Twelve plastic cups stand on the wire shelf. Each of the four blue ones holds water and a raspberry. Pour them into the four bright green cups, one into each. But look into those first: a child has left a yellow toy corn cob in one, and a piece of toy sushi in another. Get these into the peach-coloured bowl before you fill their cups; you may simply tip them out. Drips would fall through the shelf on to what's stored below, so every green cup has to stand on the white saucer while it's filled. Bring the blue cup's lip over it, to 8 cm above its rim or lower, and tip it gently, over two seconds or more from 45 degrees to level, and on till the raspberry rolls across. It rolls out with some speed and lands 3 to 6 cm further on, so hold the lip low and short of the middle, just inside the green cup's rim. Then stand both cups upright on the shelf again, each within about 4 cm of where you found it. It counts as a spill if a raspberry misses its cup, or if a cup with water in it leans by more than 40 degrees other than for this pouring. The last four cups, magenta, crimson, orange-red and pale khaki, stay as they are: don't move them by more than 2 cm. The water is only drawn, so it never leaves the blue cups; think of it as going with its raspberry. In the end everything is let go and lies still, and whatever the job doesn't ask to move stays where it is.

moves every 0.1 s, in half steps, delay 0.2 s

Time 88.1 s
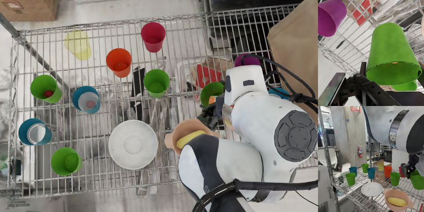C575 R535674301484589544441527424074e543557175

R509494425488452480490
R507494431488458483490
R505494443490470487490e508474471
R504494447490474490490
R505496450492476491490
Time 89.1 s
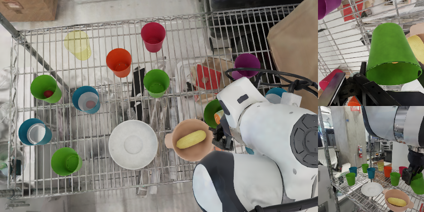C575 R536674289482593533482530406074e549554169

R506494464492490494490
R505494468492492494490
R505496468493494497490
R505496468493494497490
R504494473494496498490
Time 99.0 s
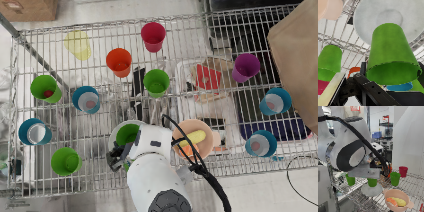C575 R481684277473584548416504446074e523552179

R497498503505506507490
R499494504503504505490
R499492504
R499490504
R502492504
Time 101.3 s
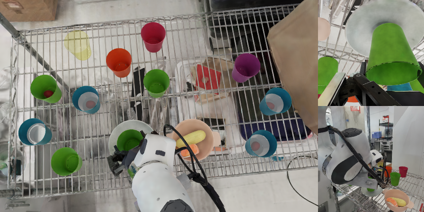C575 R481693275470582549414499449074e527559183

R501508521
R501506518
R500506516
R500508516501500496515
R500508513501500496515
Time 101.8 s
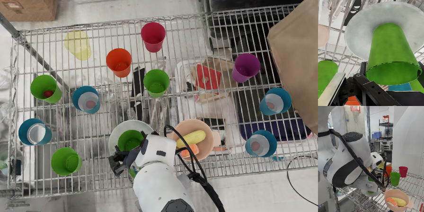C575 R481694276470581550414499450074e527561184

R500506510501500498515
R499504504500502500508
hold
hold
hold
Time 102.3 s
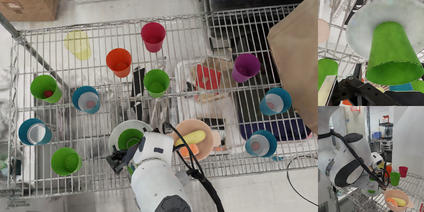C575 R481695277471582550414501449089e525562185

hold
hold
hold
hold
R498470499497502497500
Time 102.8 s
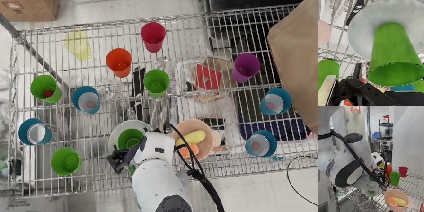C575 R481695278471581550413501450089e525562185

R498440499493504497500
R480428515489508494500
R463422524483508492500
R445436536479510491500
R435452545478510490500
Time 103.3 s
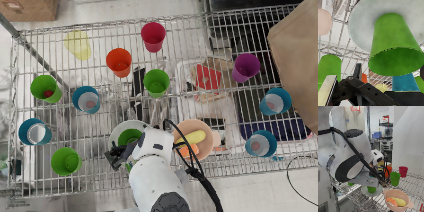C575 R479689280474583550412500453089e520558183

R434470552478512490500
R436484556479512491500
R438494561479512491500
R441500563479512491500
R463508549485508493500
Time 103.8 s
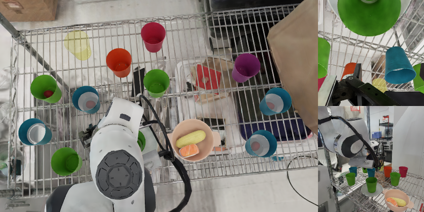C575 R465682289481589542408499460089e503554181

R465516549485508493500
R470522543485508493500
R473520543485508493500
R478516534488506496500
R482516529491504495500
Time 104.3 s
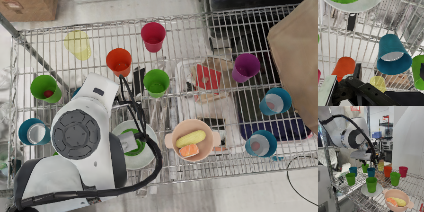C575 R457681297486592536407500465089e494558182

R487516526491504495500
R491516524489504494500
R492516519489504494500
R493514518491502495500
R495514516491502495500
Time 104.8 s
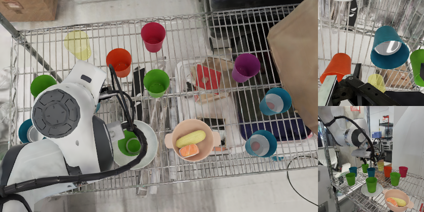C575 R451681302488593534405500468089e489563184

R496514515491502495500
R499514514491502495500
R502514510491502495500
R508514506493502497500
R510514503493502497500
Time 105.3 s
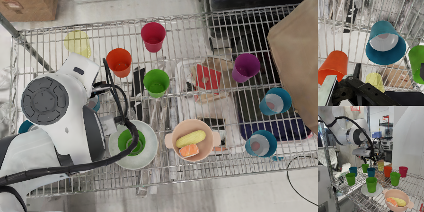C575 R449682304489594532405500469089e488566185

R513514500494500495500
R511512499494500495500
R513512497494500495500
R511510499
R507506501
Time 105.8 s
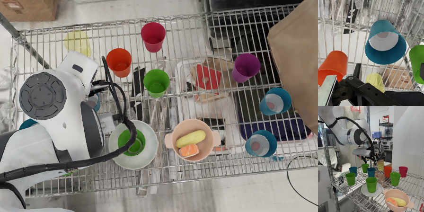C575 R449682305490595530405500469089e487568186

R504504501
hold
hold
hold
hold
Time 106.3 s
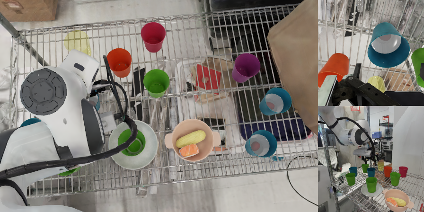C575 R450683305491595529405501469089e487569186

hold
R500520500
R497544500
R497566500
R496580505
R495566509
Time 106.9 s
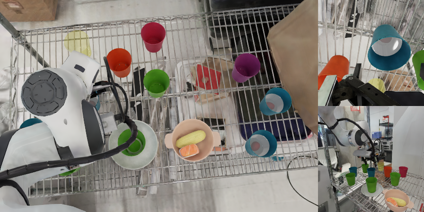C575 R450686304492596528405501469089e487570187

R494546513505500504500
R493522515506500505500
R493504515506500505500
R493496512506500505500
R494494511505500504500
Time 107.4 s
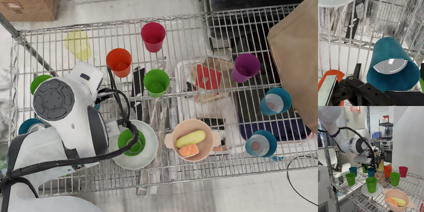C575 R450697304492596527405501469089e486577189

R495494509
R495496506
R496498505503500503460
R497500503503500503460
R498502499500500503460
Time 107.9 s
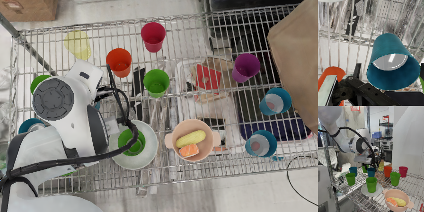C575 R450696305492595529405501469086e486577189

R500502497500500503460
R500502497499500502460
R498502496499500502460
R499502494
R499502494
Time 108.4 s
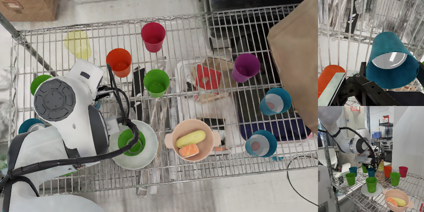C575 R450696306491595529405500469075e486577189

R499502494
R499502494
R499490494500506500490
R499478494499512502490
R499466494497528503490
R501456493497542503490
R505446491496552505490
R509438486495556503490
R515436479493558502490
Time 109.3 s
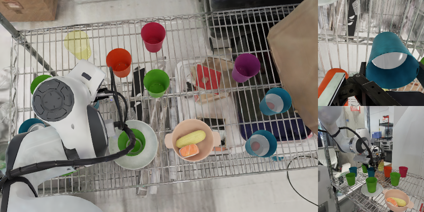C575 R449694306492595530401497485075e485577188

R520434475493560502490
R524438470493560502490
R528440466492560504490
R529444461492560504490
R530446460492560504490
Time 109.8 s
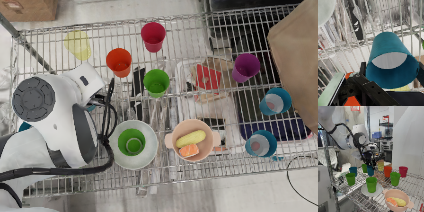C575 R450689305498595530402493516075e480573185

R531448458492562504490
R530450457492562504490
R528452456493562505490
R527454455493560505490
R528456453493560505490
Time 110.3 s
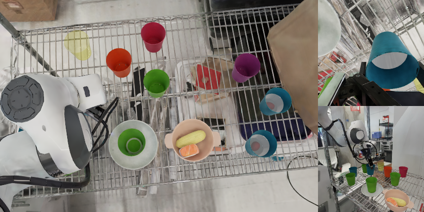C575 R454684300506596526416491553075e476568181

R528456453493560505490
R528458453492562507490
R525458453492562507490
R525460453494562508490
R523460452495560506490
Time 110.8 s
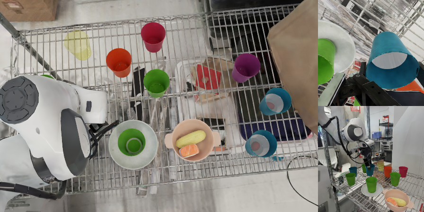C575 R459683294511597521441490580075e473564177

R523460452495560506490
R522462451494560508490
R513462462495544506490
R513462464495542506490
R512464466495540506490
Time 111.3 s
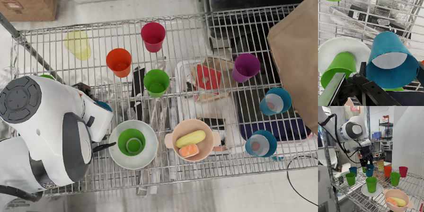C575 R463682289513598515468490594075e472562175

R512464466495540506490
R507464472496528505490
R504464473496526505490
R504464473496528505490
R504464470496532505490
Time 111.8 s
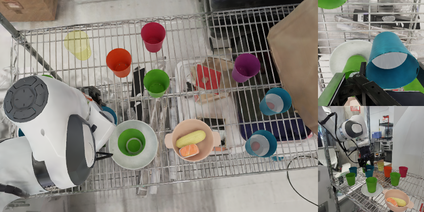C575 R466682285514598511489490599075e471561174

R505464471496532505490
R502464476496524505490
R499462479496516505490
R495462483497510503490
R496462486497508503490
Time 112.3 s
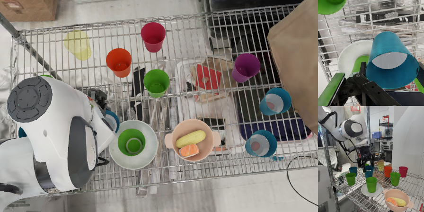C575 R467682283514599508503491600075e471560173

R496464486497506503490
R496464486497506503490
R494468488
R495476491
R498490493
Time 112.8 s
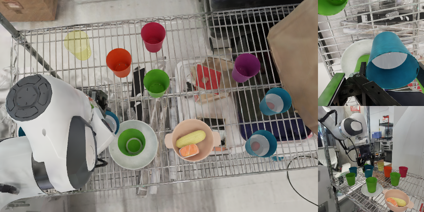C575 R467678282513599507506492599075e471558172

hold
R503506500
R502508504
R499504507
R498504509
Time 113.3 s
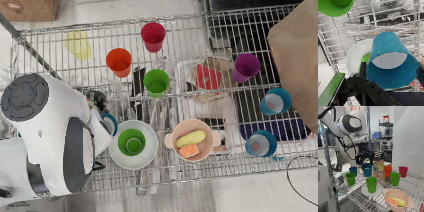C575 R467677280512599506507493599075e471556171

R498504509
R498504509
R498504509
R498504509
R498504509
R502500507507498511490
R507496508512498520490
R513492500516498534490
R520486488517496542490
R520480478518496548490
R514474473518498551490
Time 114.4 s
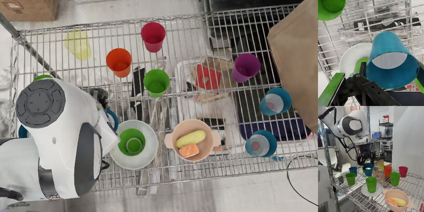C575 R467678283504599513509487599075e473556171

R505474471518498548490
R498478470518498545490
R496482473517498539490
R496486476514498534490
R498486477512498530490
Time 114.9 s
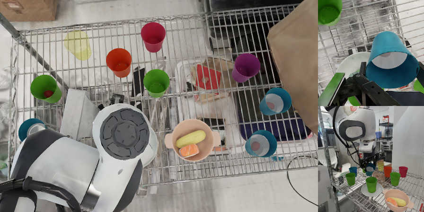C575 R469678283473593525517479596075e488550174

R499484482511498527490
R499484482511498524490
R501484483512498523490
R501484483511500522490
R501484483511500522490
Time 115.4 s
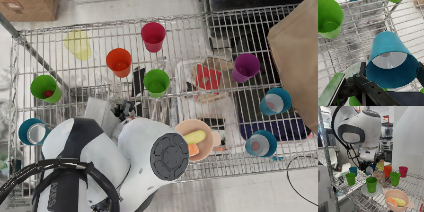C575 R469679282458586530522477595075e497549176

R501486483510498523490
R498488483511498524490
R498488483510496526490
R497490485510496526490
R499492486510496526490
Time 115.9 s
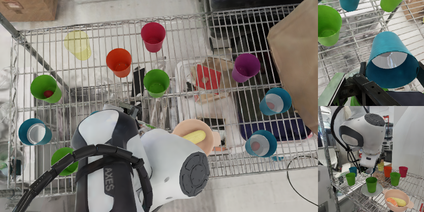C575 R470679282447576537529475592075e504549177

R497494487510496526490
R497494487510496526490
R497494487509498528490
R497492487510498526490
R496492489511498527490
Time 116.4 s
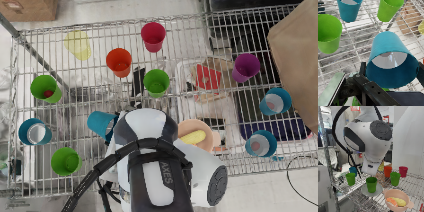C575 R470679281436566541533475591075e511550178

R496492489513496526490
R497492487513496526490
R497490487513496526490
R497490487514498527490
R499488489514498527490
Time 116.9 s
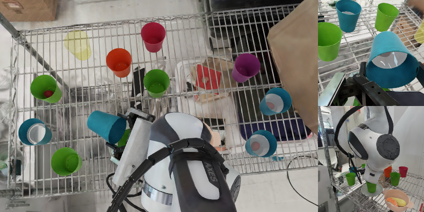C575 R471679281428554544536476590075e516552180

R499486489515498525490e530512504
R499484489514498524490e529514505
R499484489514498524490
R500484487514498524490
R503484487514498527490
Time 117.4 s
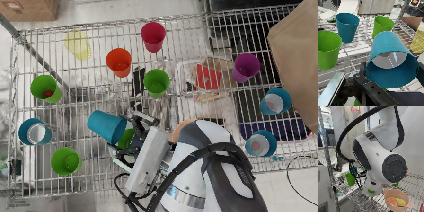C575 R471678280421539547540475588075e522556182

R506486487514500527490
R506486489514500527490
R505486491514500527490
R503484493516500528490
R503484497516500528490
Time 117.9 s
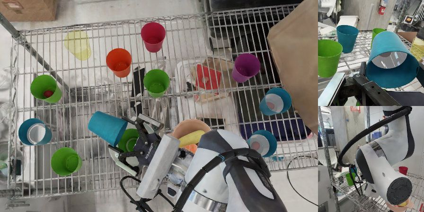C575 R473677279416524549543475587075e527560183

R503484500516500528490
R503486500516500528490
R503486500517500529490
R503484500517500529490
R503482500517500529490
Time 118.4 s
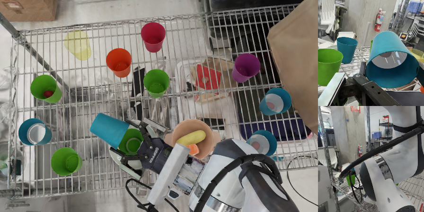C575 R474676278414509550547476585075e532566185

R502484501514500521490
R499486502509500515490
R497486500507498508490
R494484501506498505490
R494482498505498504490
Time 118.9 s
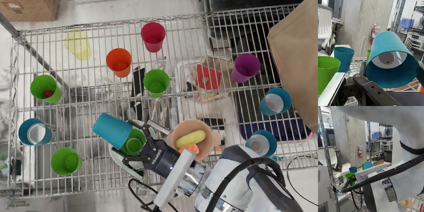C575 R475676278414495551551477583075e536572187

R495484496505498504490
R497488495
R499494494
R501498493
R501500493
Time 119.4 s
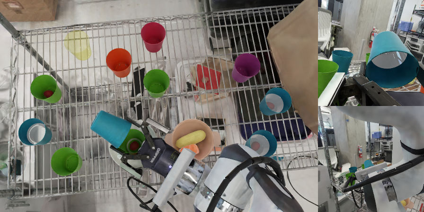C575 R474673278414493551551476583075e537573187

R499502494
R498502496
R497502497
hold
hold
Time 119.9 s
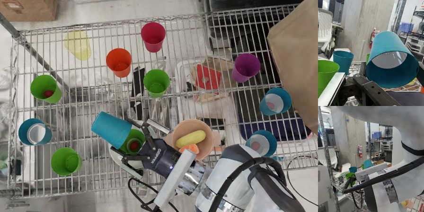C575 R474673278414492550551476583075e538573187

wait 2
R497504500495500491490
R494508501491498482490
R490510502484500466490
R486508504478498454490
R482502503472498446490
R480494502468500444490
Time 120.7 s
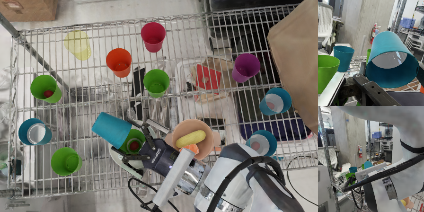C575 R474676278414499550549474583075e536571186

R483492499468500441490
R488496496470502442490
R495496493468502444490
R501496493468504444490
R507492495471504443490
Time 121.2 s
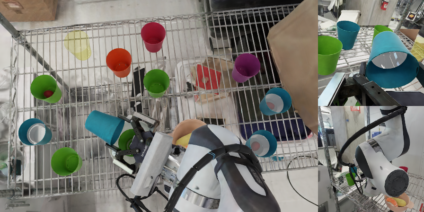C575 R469678280420538546537472589075e523557182

R508488496474504443490
R507482498477504443490
R507480501480504442490
R507476503483504442490
R509474505484504443490
